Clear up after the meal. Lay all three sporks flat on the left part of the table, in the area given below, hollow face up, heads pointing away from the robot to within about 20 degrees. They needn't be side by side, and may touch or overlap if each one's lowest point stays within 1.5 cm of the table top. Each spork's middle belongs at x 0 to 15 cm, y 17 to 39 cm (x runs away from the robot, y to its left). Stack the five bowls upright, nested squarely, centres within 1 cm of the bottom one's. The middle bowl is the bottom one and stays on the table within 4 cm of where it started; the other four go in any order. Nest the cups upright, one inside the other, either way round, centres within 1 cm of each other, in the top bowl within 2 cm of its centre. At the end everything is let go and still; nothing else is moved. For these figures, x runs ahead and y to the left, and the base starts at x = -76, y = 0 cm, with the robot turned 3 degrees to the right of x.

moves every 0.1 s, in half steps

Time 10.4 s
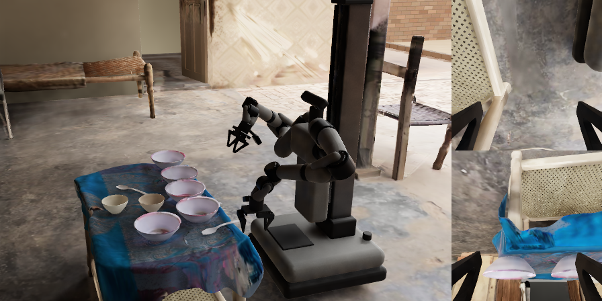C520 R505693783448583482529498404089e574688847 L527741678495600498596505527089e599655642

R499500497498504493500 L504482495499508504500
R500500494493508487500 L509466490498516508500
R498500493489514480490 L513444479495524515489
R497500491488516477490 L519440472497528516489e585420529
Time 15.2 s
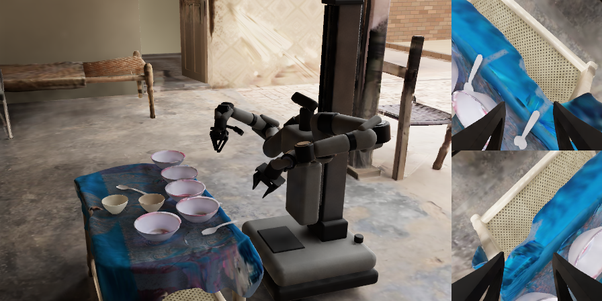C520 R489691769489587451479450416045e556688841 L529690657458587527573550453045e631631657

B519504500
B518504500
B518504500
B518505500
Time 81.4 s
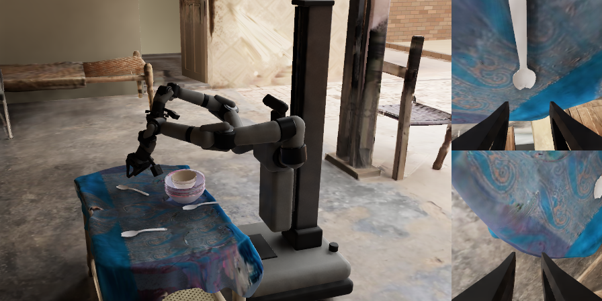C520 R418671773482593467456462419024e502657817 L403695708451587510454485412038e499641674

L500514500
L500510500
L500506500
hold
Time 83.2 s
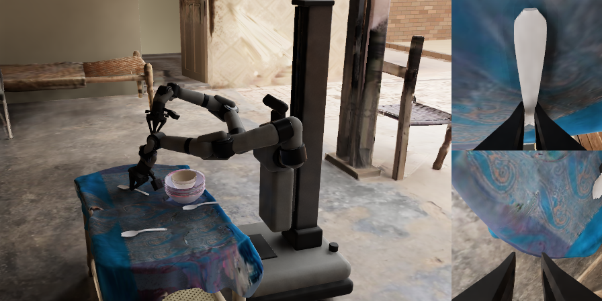C520 R418671773482593467456462419024e502657817 L402710709451586510455484412009e498649672

L499500496500500500492
L499500497500500500492
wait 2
L501480498
L501462498
L501424498
L499394502
L504384489497498501492
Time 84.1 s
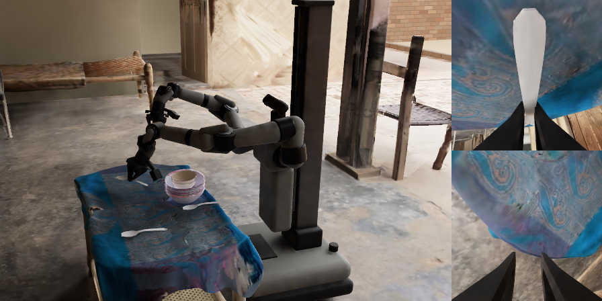C520 R418671773482593467456462419024e502657817 L402696706451587509457484411009e499642673

L512394474498494499492
L518434455500490500492
L520468435500486500492
L522490415496484499492
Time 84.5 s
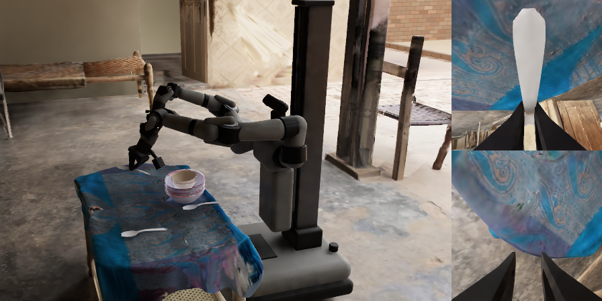C520 R418671773482593467456462419024e502657817 L406685699451587507462485409009e503635669

L522490417498484499492
L521488425497486501492
L520488429499486502492
L512488455499490502492
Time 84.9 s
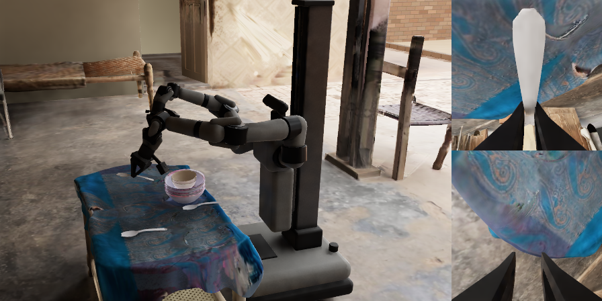C520 R418671773482593467456462419024e502657817 L410685683451587501471485405009e508633659

L512488454499490502492
L517490445499490502492
L522492438497488501492
L511488451497490501492
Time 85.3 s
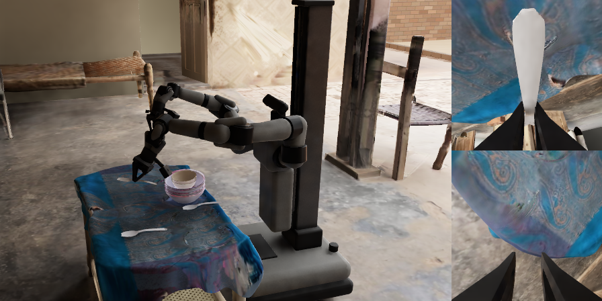C520 R418671773482593467456462419024e502657817 L413685673451587497479485403009e513631653

L510488453499490502492
L517490447499488502492
L522490436499486502492
L513488452499490502492
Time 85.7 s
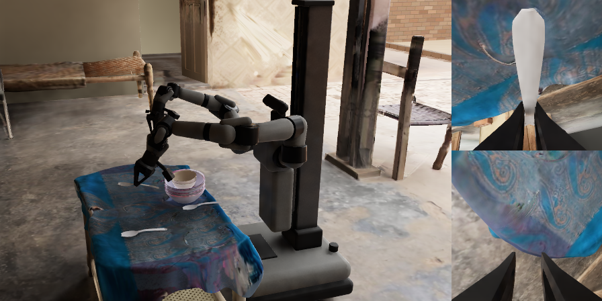C520 R418671773482593467456462419024e502657817 L416685662451587493487485402009e517630649

L513490452497490501492
L517492447497490501492
L520492437499488502492
L512488454499490502492
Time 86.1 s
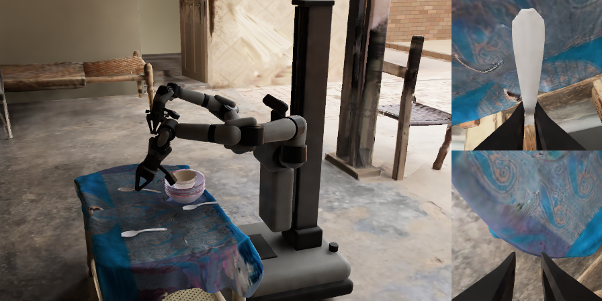C520 R418671773482593467456462419024e502657817 L419685653451587490493484401009e521629645

L514490454500490500492
L517492447500488500492
L522496436500486500492
L515494452499490502492
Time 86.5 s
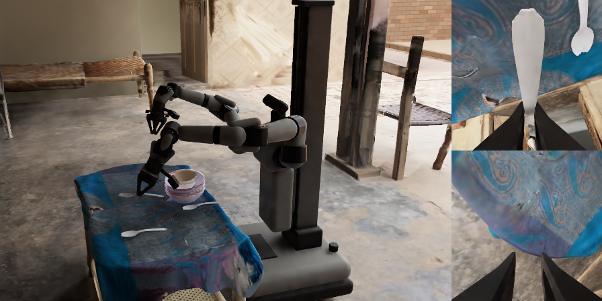C520 R418671773482593467456462419024e502657817 L423685641453587486502485401009e525629642

L512498454499490502492
L517504445500488500492
L521508433500486500492
L514504454500490500492
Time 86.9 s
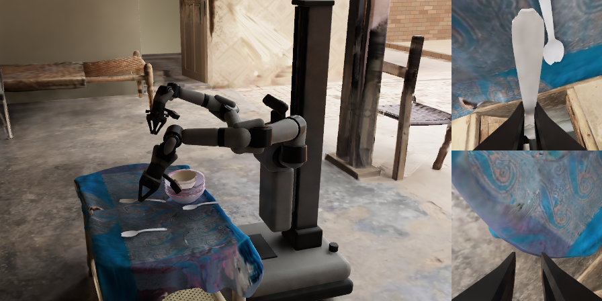C520 R418671773482593467456462419024e502657817 L426686630453587482510484402009e528629639

L515510452500490500492
L516516448500490500492e513512479
L520524435500488500492e514516475
L524530428498486499492
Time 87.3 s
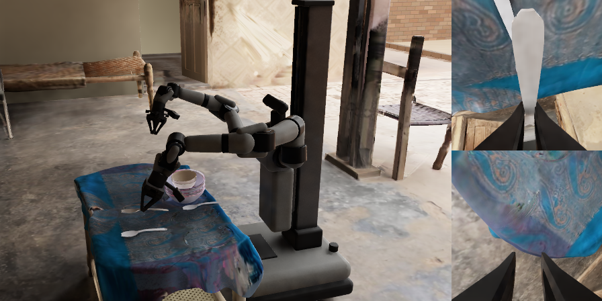C520 R418671773482593467456462419024e502657817 L429690620455587479517485403009e530632636

L521528433500486500492
L520530437500486500492
L512520460500492500492
L512520460498492499492
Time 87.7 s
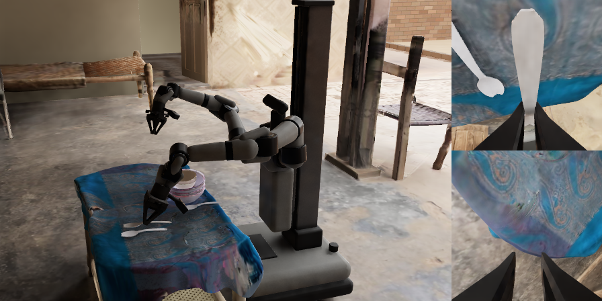C520 R418671773482593467456462419024e502657817 L433696608457587474526484405009e532634633

L513524452499490502492
L518530443500488500492
L522530444501490498492
L515524452500492500492
